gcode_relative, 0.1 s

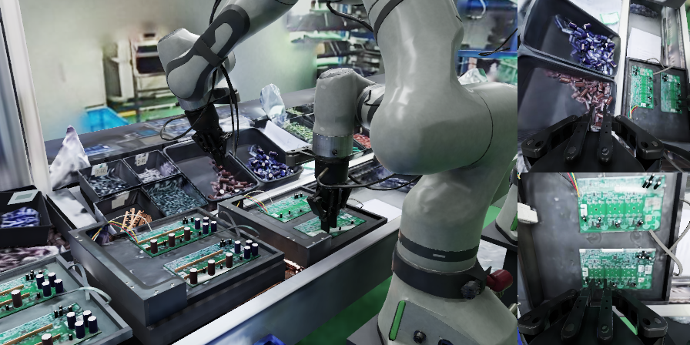R 328 79 23, -1 0 -100, -3 -100 0, 21. L 652 132 107, -11 -34 -93, -98 -12 16, 20. Camera -248 848 521, 68 -64 -36, -69 -73 0

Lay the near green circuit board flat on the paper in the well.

T1 G91 G1 X-0.9 Y0.5 Z-4.6 A0.0 B0.0 C0.0 S19.9
T2 G91 G1 X-0.6 Y-4.0 Z-2.4 A-2.3 B-2.8 C-1.5 S19.7
